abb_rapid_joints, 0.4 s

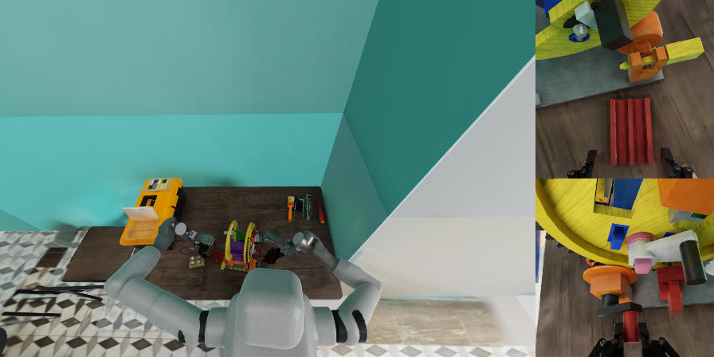R joints 37 41 -58 -108 36 48 41, 313 27 79, -9 72 -69, 95 -14 -26, 15. L joints -99 67 129 -79 -32 -24 -67, 365 330 55, -16 -48 -86, -94 33 -1, 66. Camera -48 -1 1192, 64 1 -77, 0 -100 -1
T_ROB_R: MoveAbsJ [37.1,41.4,-57.9,-108.2,35.6,48.0,41.5], vmax, fine, tool0;
T_ROB_R: g_MoveTo 15.4;
T_ROB_L: MoveAbsJ [-98.7,66.7,128.6,-79.4,-32.2,-23.6,-67.2], vmax, fine, tool0;
T_ROB_L: g_MoveTo 66.3;

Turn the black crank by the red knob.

T_ROB_R: MoveAbsJ [35.1,42.9,-56.0,-114.3,37.7,51.3,38.7], vmax, fine, tool0;
T_ROB_R: g_MoveTo 0.0;
T_ROB_L: g_MoveTo 66.4;
